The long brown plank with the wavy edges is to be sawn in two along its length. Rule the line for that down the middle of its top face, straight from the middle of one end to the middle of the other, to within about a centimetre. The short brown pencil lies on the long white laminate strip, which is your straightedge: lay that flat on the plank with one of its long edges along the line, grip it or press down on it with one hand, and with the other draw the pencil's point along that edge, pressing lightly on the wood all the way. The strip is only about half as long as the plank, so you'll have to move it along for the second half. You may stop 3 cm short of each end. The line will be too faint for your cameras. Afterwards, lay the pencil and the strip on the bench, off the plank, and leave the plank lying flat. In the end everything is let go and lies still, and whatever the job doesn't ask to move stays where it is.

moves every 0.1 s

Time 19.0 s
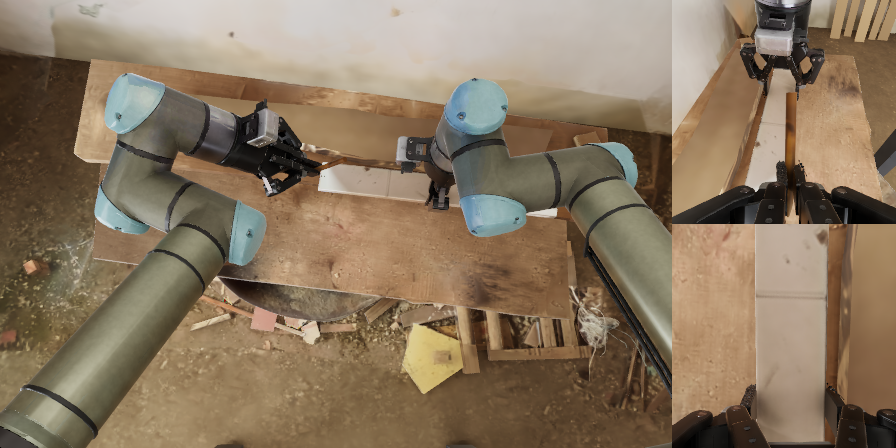C575 R551725332499600500512500599056 L495695326571571500500500400007

R522518570
R521517557499499502490
R514513536
R507507516
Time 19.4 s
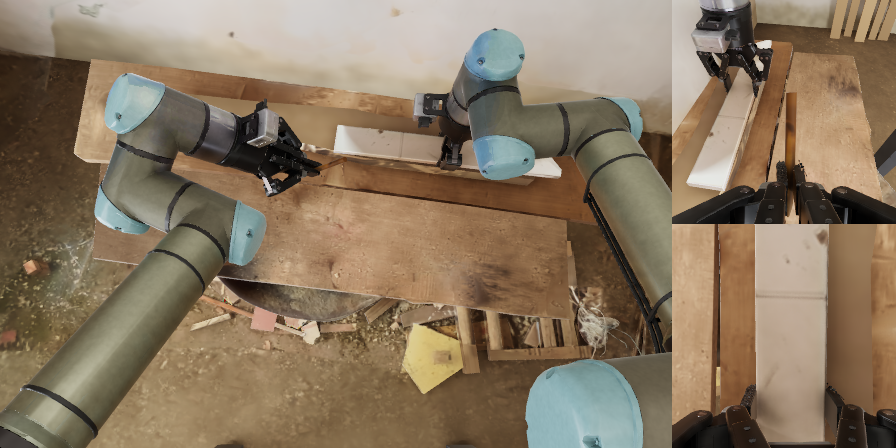C575 R558730351497600500511501599056 L495695326571571500500500400007

R501503504
R500502500
R500502500
R500502500
R500502500
R500502500
hold
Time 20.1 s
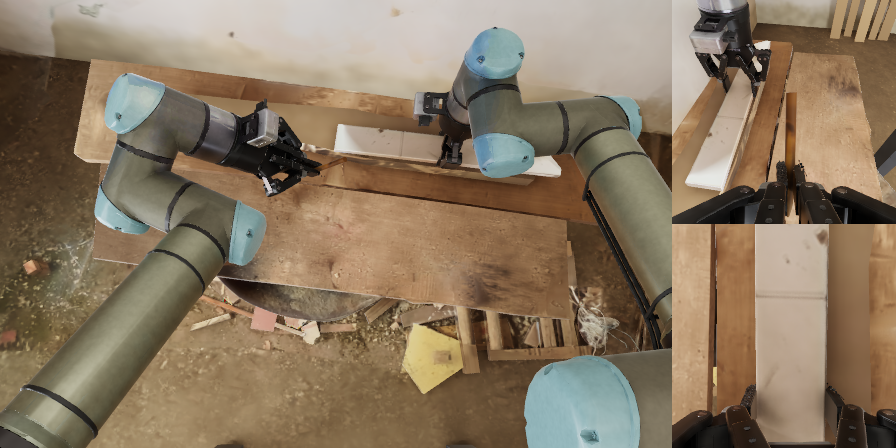C575 R558730351497600499511501599056 L495695326571571500500500400007

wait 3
R500501500
R500502500
R500503500
R500504500
R500504499
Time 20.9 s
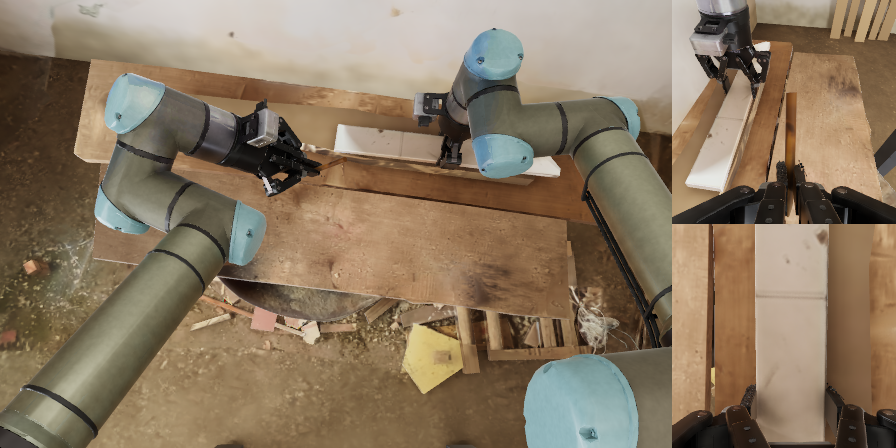C575 R558731351497600499511501599056 L495695326571571500500500400007

R500503499
R501503499500501501490
R501502500
R500503499
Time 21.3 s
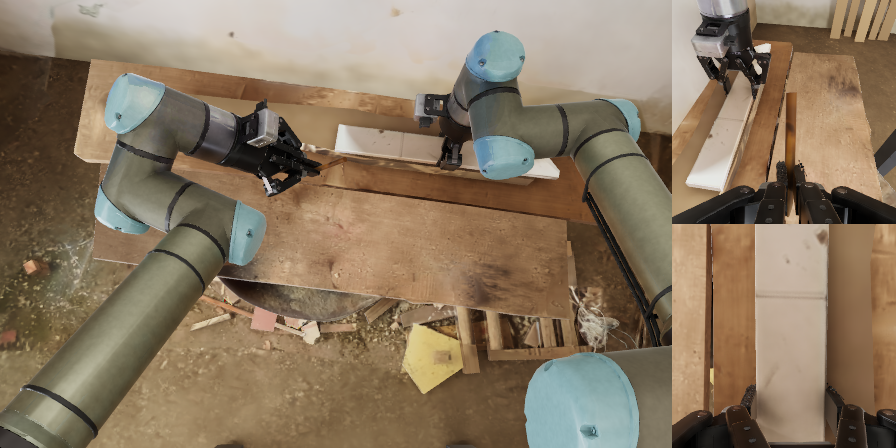C575 R558732351496600499511501599056 L495695326571571500500500400007

R499502500
R500503499
R500504499
R500503499
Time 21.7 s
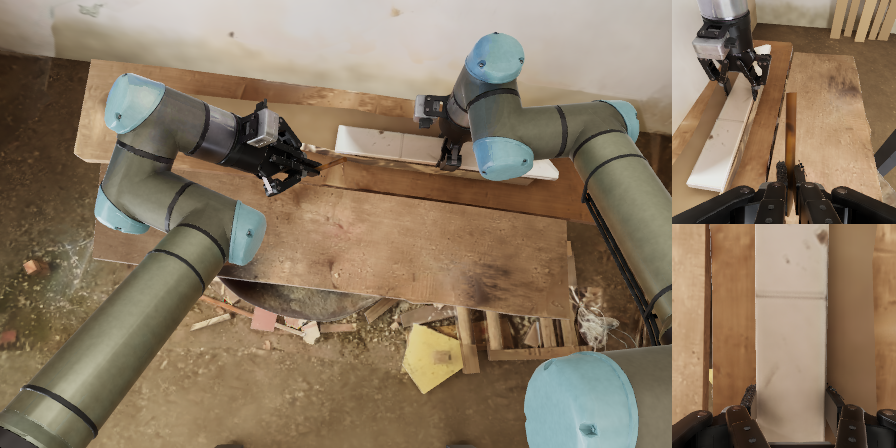C575 R558733351496600499512501599056 L495695326571571500500500400007

R500503500
R500503499
R500504499
R500504499
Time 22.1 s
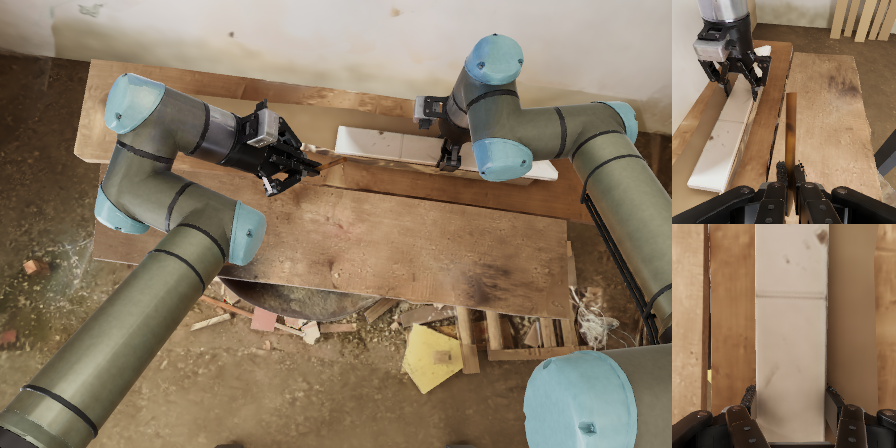C575 R558734351496600499512501599056 L495695326571571500500500400007

R500503500
R500503499
R500503499
R500503499
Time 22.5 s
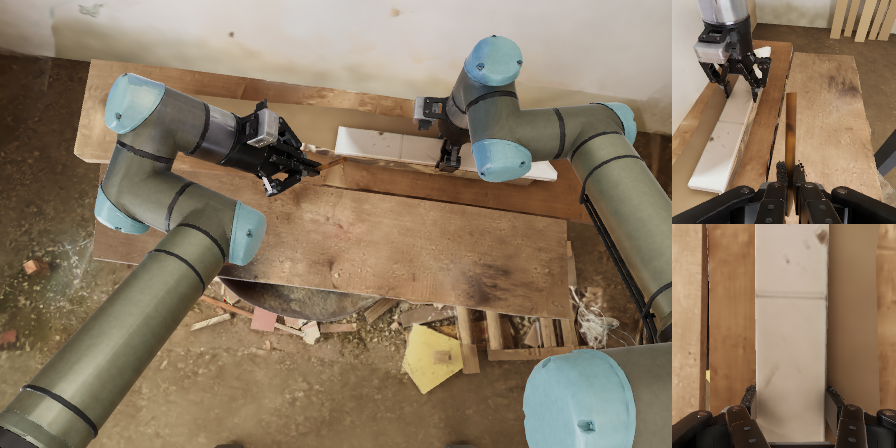C575 R558735351496600500512501599056 L495695326571571500500500400007

R500503499
R500503499
R500503499
R500503499
R500500500
hold
R500499499
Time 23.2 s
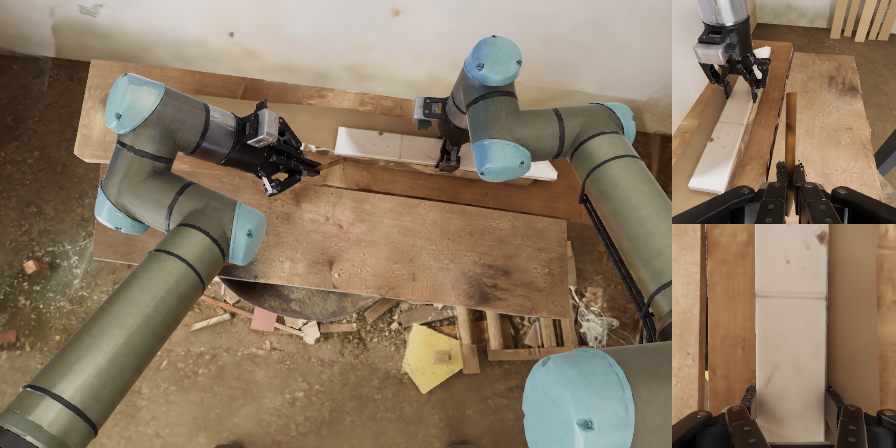C575 R558735351496600500512501599056 L495695326571571500500500400007

hold
hold
R500499499500500500516
R500499499500500500516
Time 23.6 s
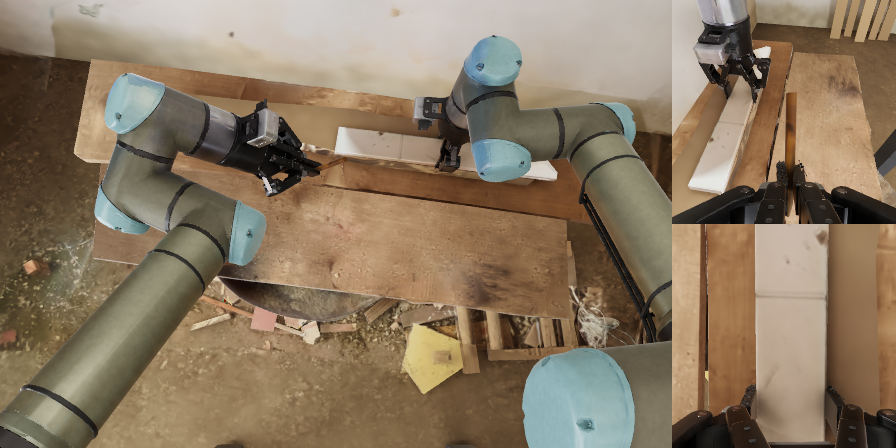C575 R558735351496600499512501599059 L495695326571571500500500400007

R500499499500500500516
R500499500500500500511
hold
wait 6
R495485499
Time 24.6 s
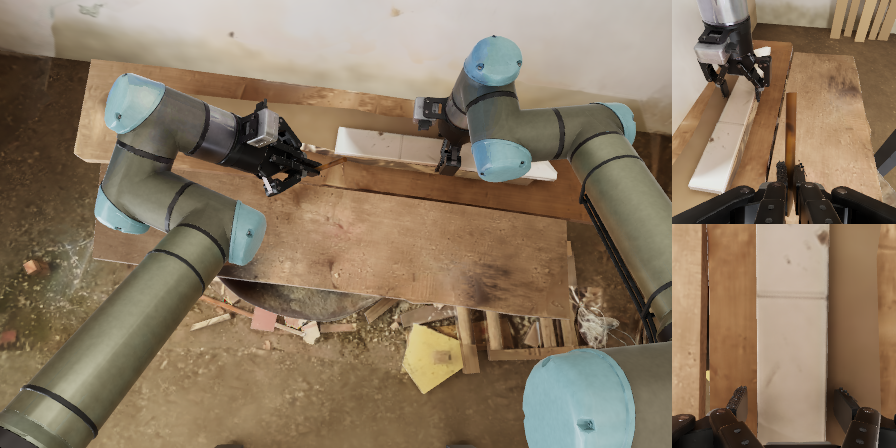C575 R558735351496600499512501599072 L495695326571571500500500400007

R490470499
R485458498
R485458498
R490474498
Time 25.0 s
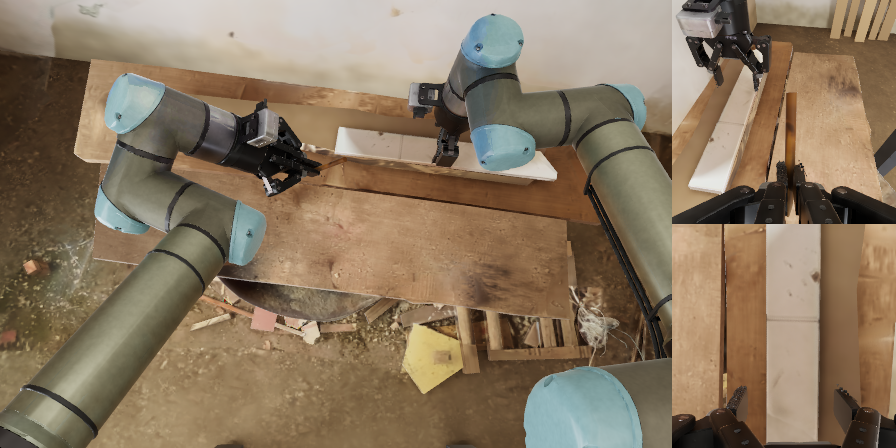C575 R554721351496600500512501599072 L495695326571571500500500400007

R496489499
hold
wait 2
R493498497500500502500
R477491492501499508500
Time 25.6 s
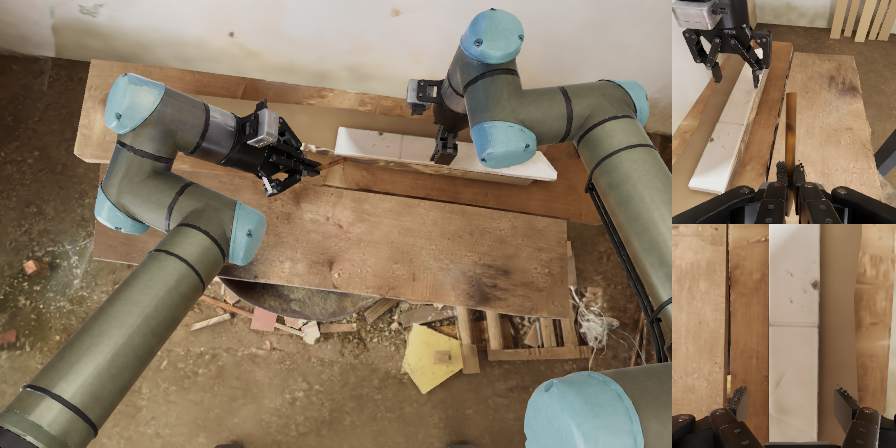C575 R552720350494600500512501599072 L495695326571571500500500400007

R454478484502498516500
R434465476503497523500
R422453469503496527500
R419445463503495529500
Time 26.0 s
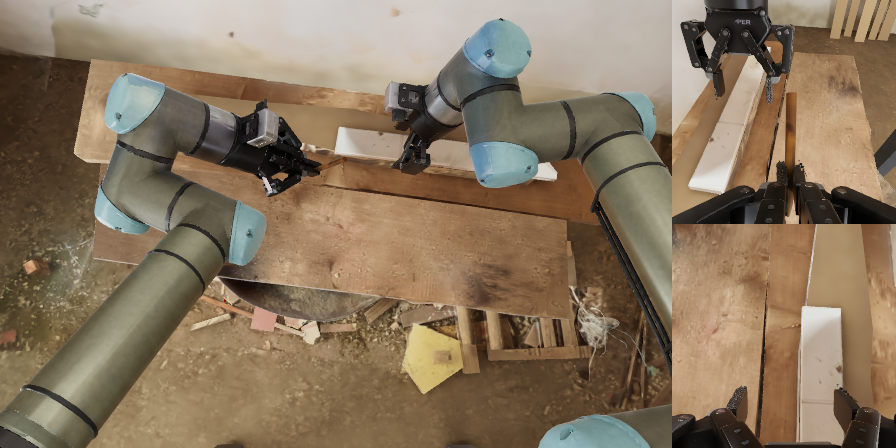C575 R529707341467594502507501600072 L495695326571571500500500400007

R422440460502494529500
R433443461502494527500
R448451467502495522500
R467466478501497514500
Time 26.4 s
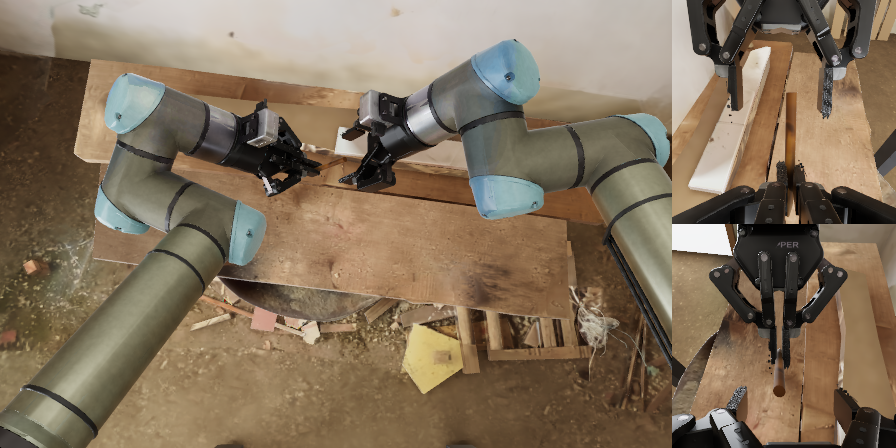C575 R506688328439579500501500600072 L495695326571571500500500400007

R485484489501498506500
R496496497
hold
hold
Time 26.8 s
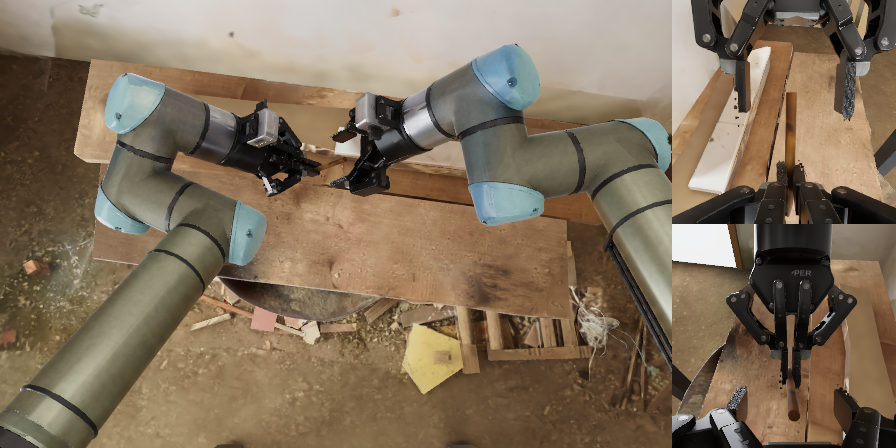C575 R504686326436577500500500600072 L495695326571571500500500400007

hold
R498501500500500500460
R495503500500500500460
R493505501500500500460
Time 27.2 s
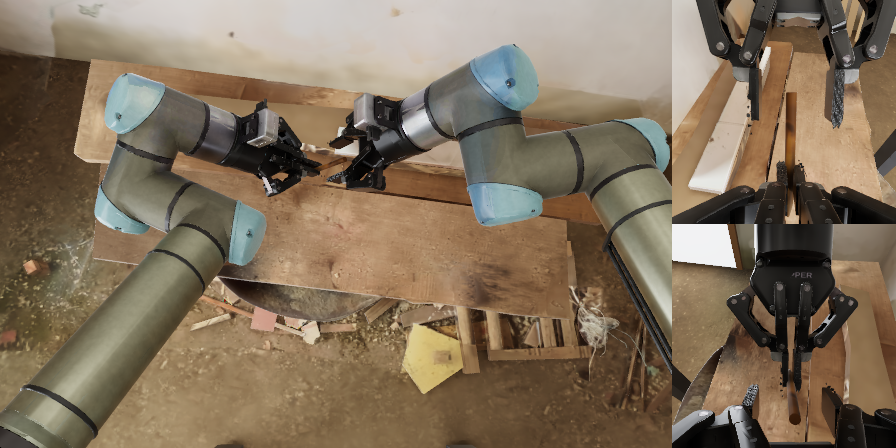C575 R503686326436577500500499600046 L495695326571571500500500400007

R494507501499500500467
R495507501499500500484
R496507501499500500490
R496506501
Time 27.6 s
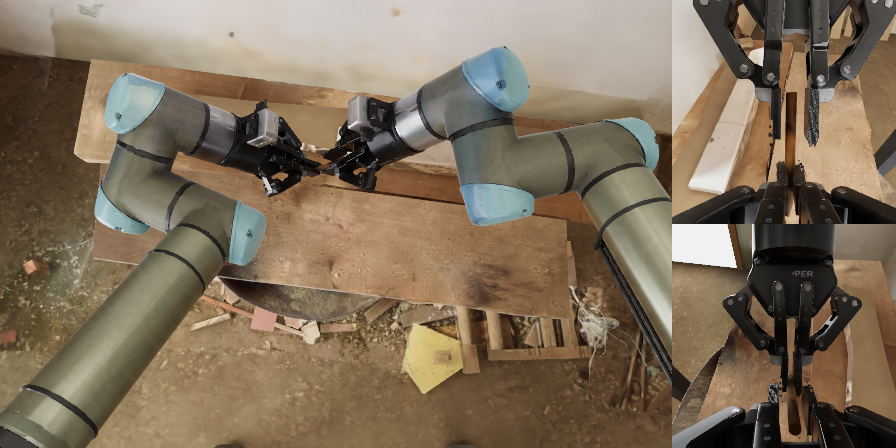C575 R501688326436577500499500600021 L495695326571571500500500400007

R496505501
R496505500
R496505500
R497505501
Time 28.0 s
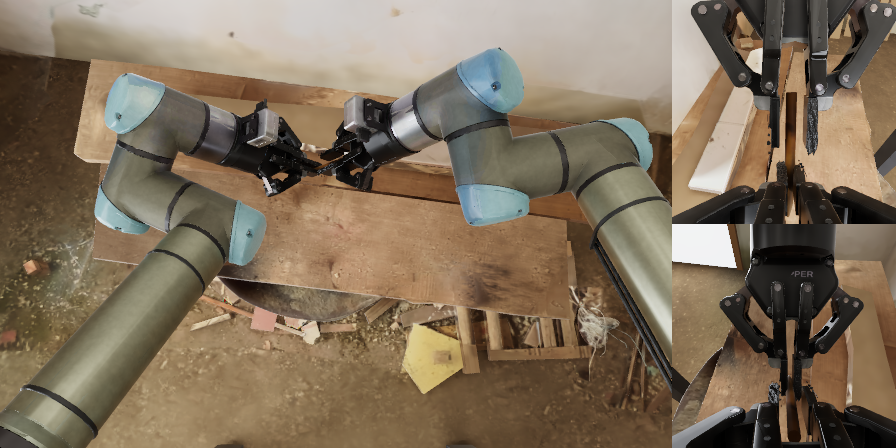C575 R500688326436577500499500600021 L495695326571571500500500400007

R498505500
R498505501
R498504500
R497505500
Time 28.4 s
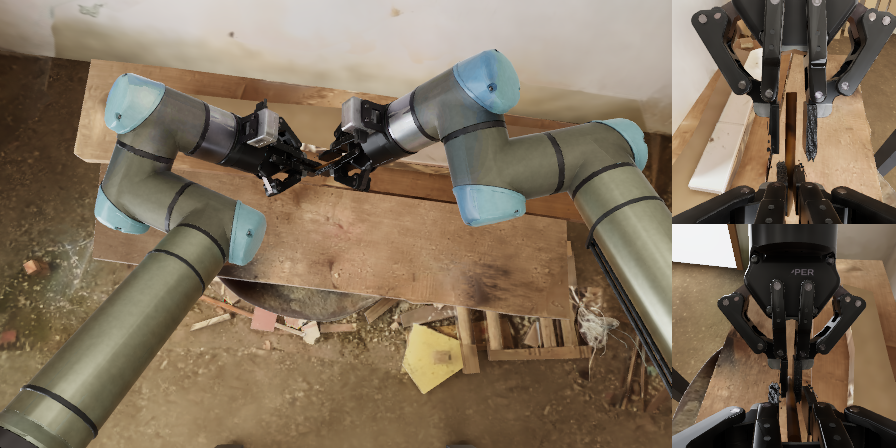C575 R499689327436577500499500600021 L495695326571571500500500400007

R498504500
R498505500
R498505501
R498505500
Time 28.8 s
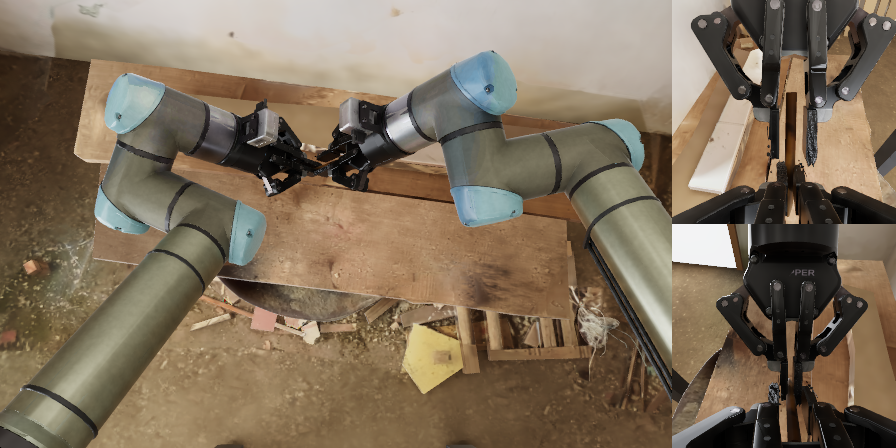C575 R498690327436577500499500600021 L495695326571571500500500400007

R498505500
R498504500
R498505500
R498505500
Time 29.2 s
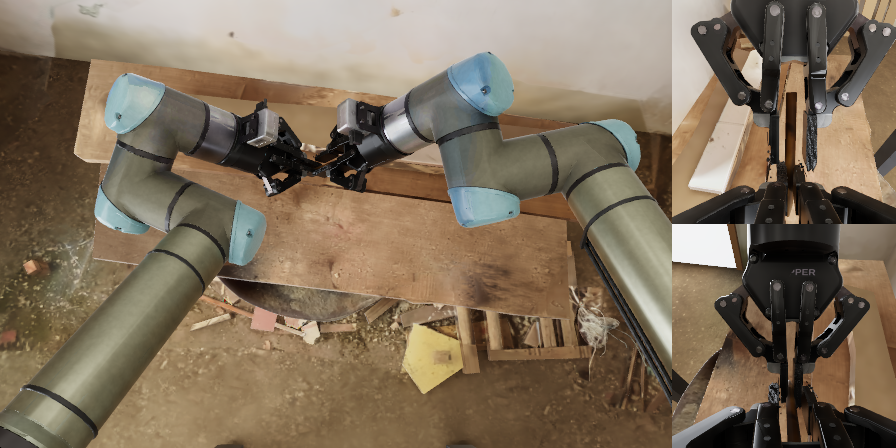C575 R498690327436577500499500600021 L495695326571571500500500400007

R499504500500501499478
R500503500500501499478
R500503500500500500480
R500502500500500500492
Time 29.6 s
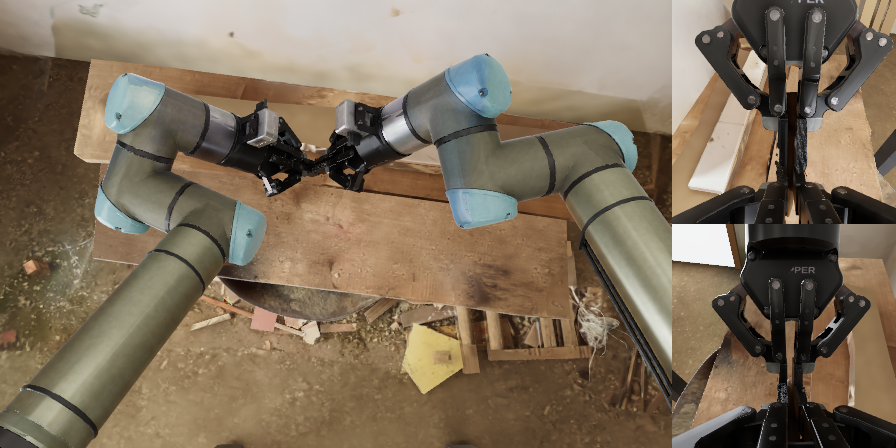C575 R498691327437577500500500600008 L496695326571571500500500400007

R500502500499500500492
R500502500499500500492
hold
hold
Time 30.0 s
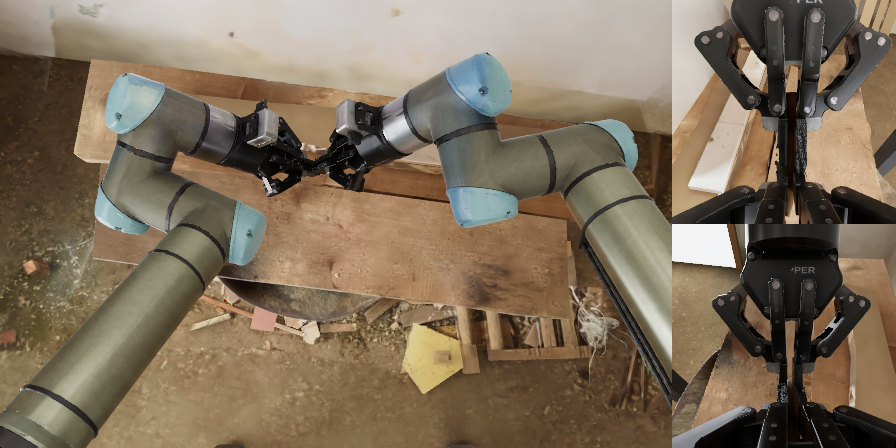C575 R498691327436577500500500600008 L495695326571571500500499400007

hold
hold
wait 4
L500500500500500500515
L500500500500500500515
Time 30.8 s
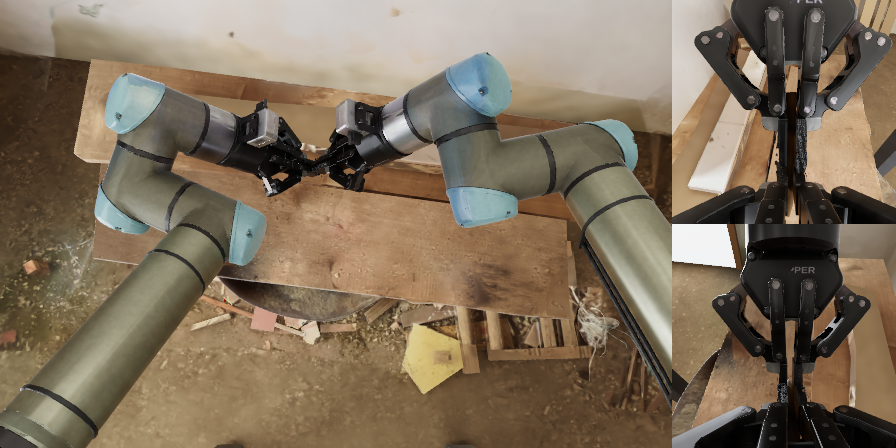C575 R498691327436577499500500600008 L495695326571571500500499400013

L500500500500500500515
hold
hold
hold
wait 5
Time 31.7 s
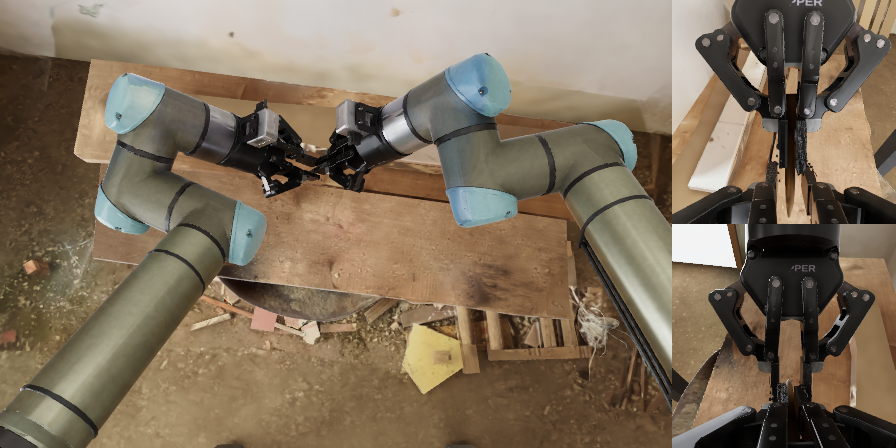C575 R498691327436577499500501600008 L495695326571571500500499400022

L496496500500500500540
L492492500500500500540
L490490500501500500540
R506499501 L492489500501500500535
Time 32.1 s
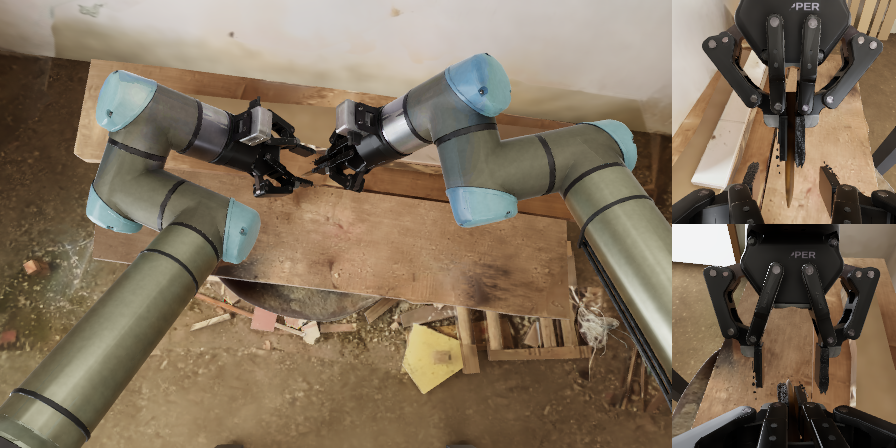C575 R498691327436577499500501600008 L493693326571571500500500400058

R512498502 L493491500500500500521
R517497502 L493492500500500500509
R516494502 L493491500
R516494502 L493490500
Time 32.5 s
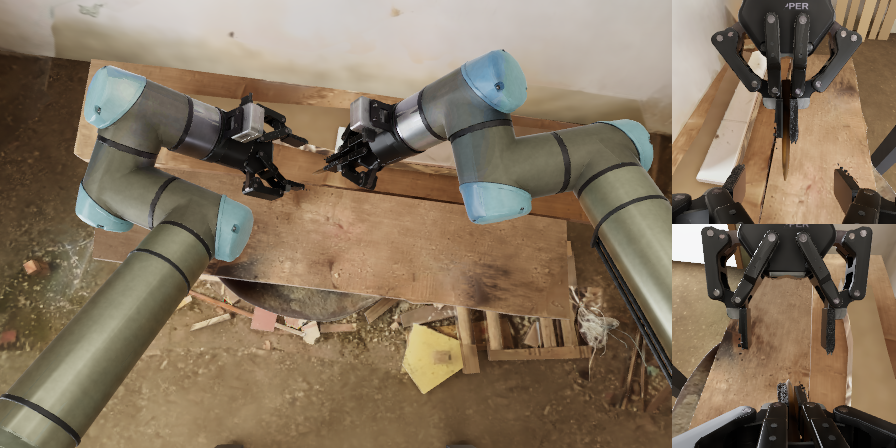C575 R503691328436577499500501600008 L491691326571571500500500400073

R516495502 L492491499
R517495501 L493491500
R512496501 L496493500
R512495501 L496493500
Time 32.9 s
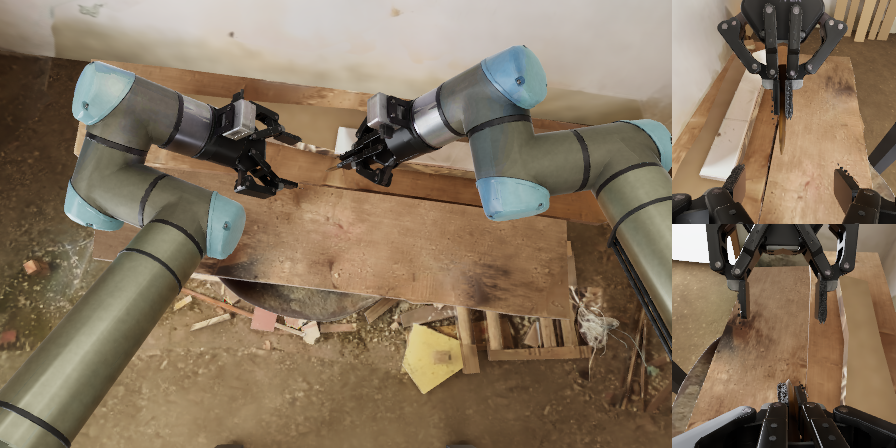C575 R508690328436577499500501600008 L489689326570571500500500400073

R512495501 L496494500
R516494502 L494492500
R516495502 L494492500
R517495502 L494492500
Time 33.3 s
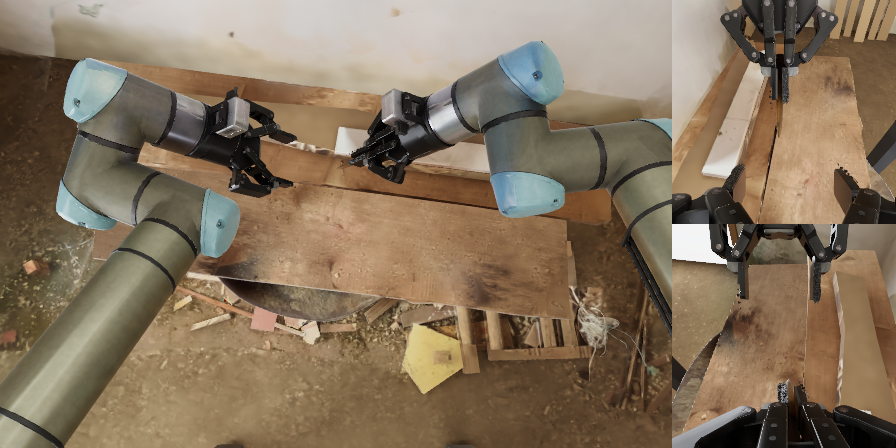C575 R513689329436577499500501600008 L487687326570571500500500400073

R516495502 L495492500
R515495501 L495492500
R511496501 L496493500
R511495501 L498496500
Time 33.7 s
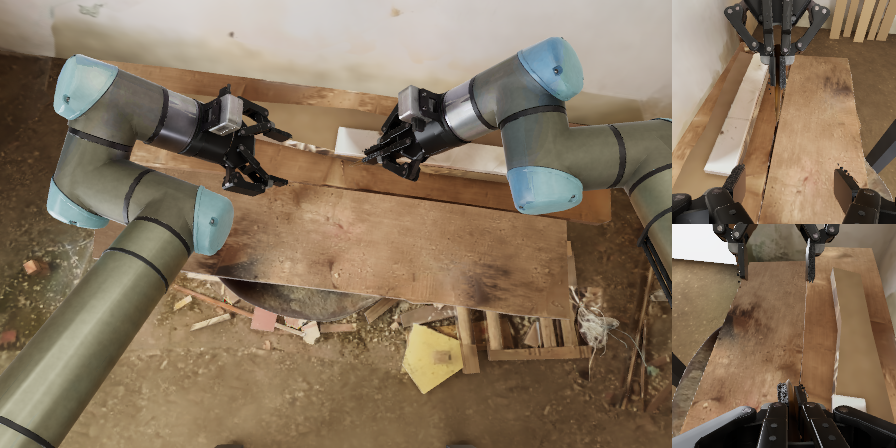C575 R518689330436577499500501600008 L485685326570571500500500400073

R510496501 L500497500
R511495501 L500498500
R509495501 L500498500
R508496501 L500498500
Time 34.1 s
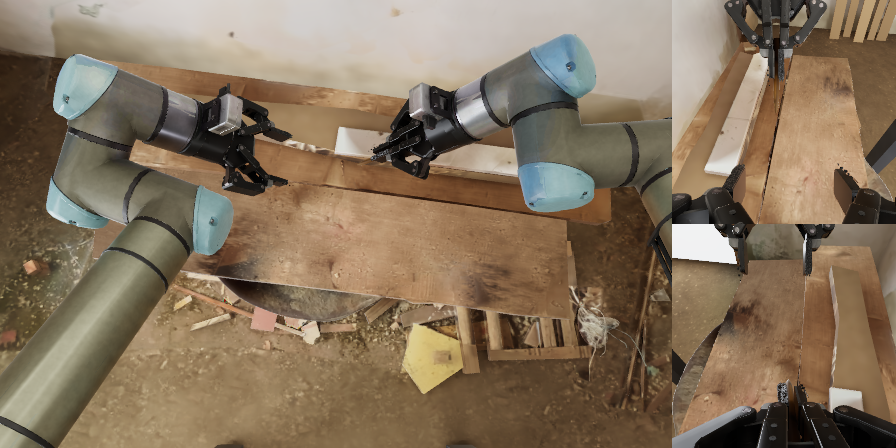C575 R522688331436577499500501600008 L485685326571571500500500400073

R507496501 L500498500
R507496501
R506495500
R506496501
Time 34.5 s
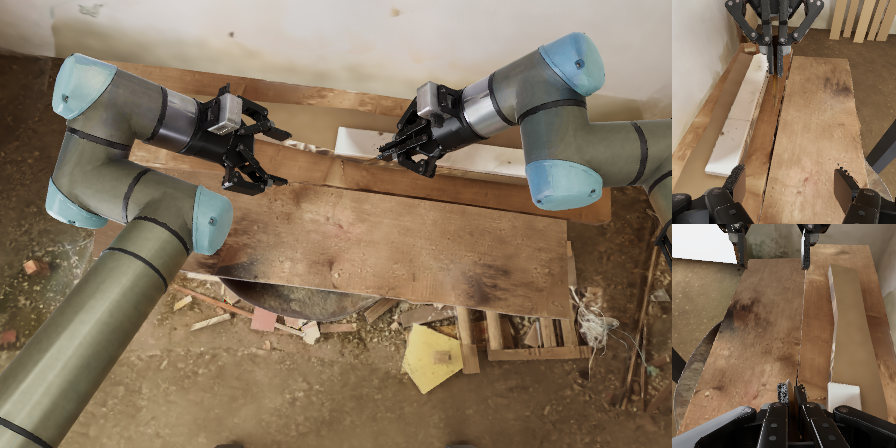C575 R524688331436577499500501600008 L485685326571571500500500400073

R505496500
R505497500
R504496500
R504497500
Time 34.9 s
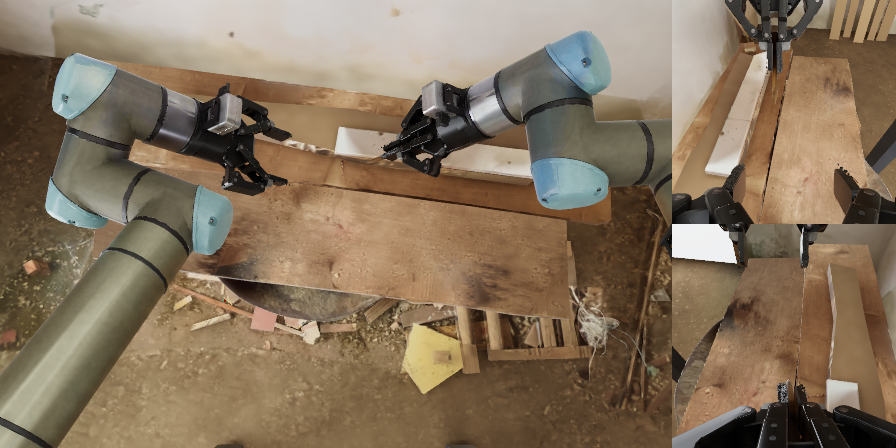C575 R526688331436577499500501600008 L485685326571571500500500400073

R503497500
R503496500
R503496500
R503496500
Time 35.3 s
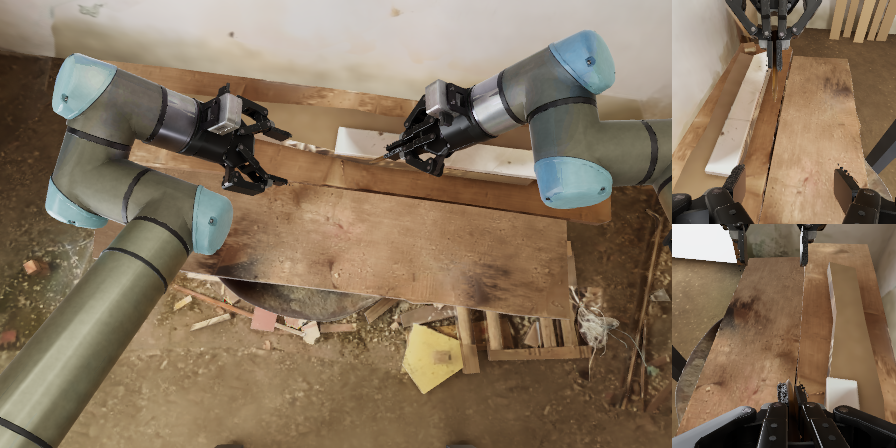C575 R527687331436577499500501600008 L485685326571571500500500400073

R503497500
R503496501
R503496500
R503496500
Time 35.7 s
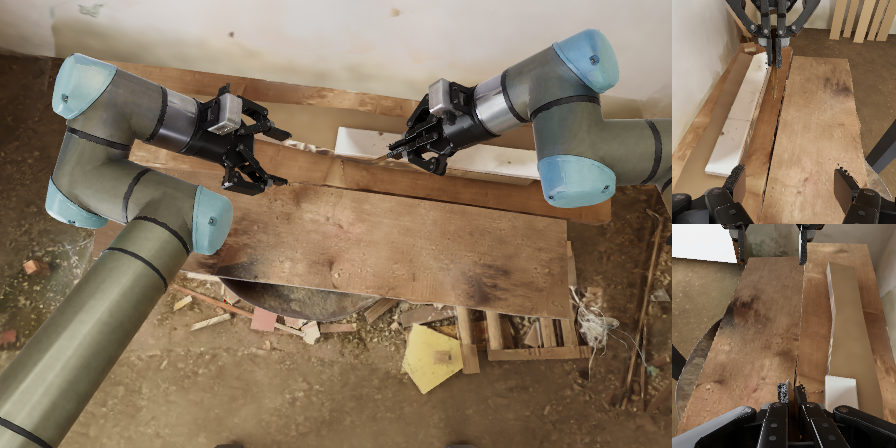C575 R528687331436577499500501600008 L485685326571571500500500400073

R503497500
R503497500
R502497500
R501497500
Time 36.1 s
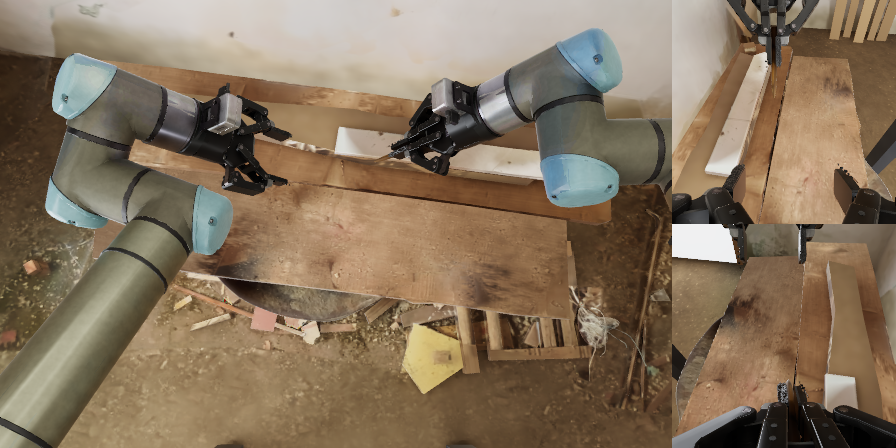C575 R529687332436577499500501600008 L485685326571571500500500400073

R501497500
R501497500
R501497500
hold
hold
